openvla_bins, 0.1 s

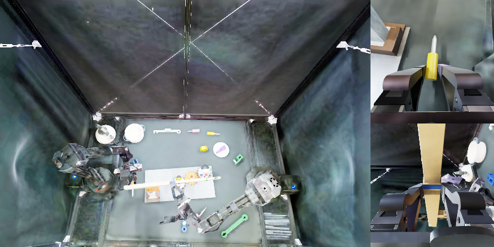R -62 280 957, -58 -73 35, -3 45 89, 24. L -301 342 1186, 13 94 32, -98 17 -12, 17. Camera 1256, 2 -45 -90

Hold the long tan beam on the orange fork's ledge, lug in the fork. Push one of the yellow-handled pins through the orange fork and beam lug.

128 128 129 128 126 129 1 128 128 128 128 128 128 0
